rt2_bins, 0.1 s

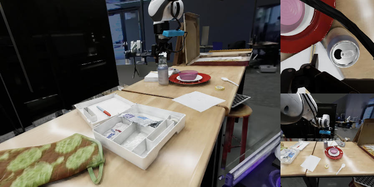R 652 5 141, 0 0 -100, -12 99 0, 94. Camera -55 579 286, 82 -46 -35, -52 -85 -10

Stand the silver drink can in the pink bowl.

0 128 128 128 128 128 128 1
